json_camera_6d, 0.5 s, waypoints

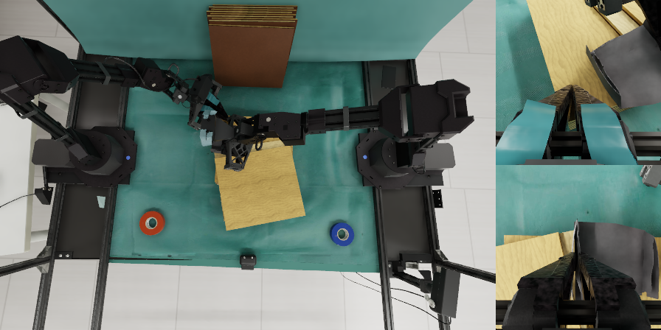R -71 -45 714, -50 21 84, 4 -96 26, 3. L -70 -148 753, 78 42 47, -38 91 -17, 0. Camera 794, 2 -17 -98
{"right": {"position": [-0.071, -0.045, 0.714], "rotation": [-0.866, -0.165, -0.471, 0.042, -0.965, 0.260], "gripper": 0.003}, "left": {"position": [-0.070, -0.148, 0.753], "rotation": [0.496, 0.044, -0.867, -0.385, 0.906, -0.174], "gripper": 0.000}}

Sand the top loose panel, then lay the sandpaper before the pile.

{"right": {"position": [-0.070, -0.043, 0.721], "rotation": [-0.874, -0.167, -0.456, 0.048, -0.964, 0.262], "gripper": 0.000}, "left": {"position": [-0.067, -0.148, 0.751], "rotation": [0.490, 0.044, -0.871, -0.385, 0.907, -0.170], "gripper": 0.000}}
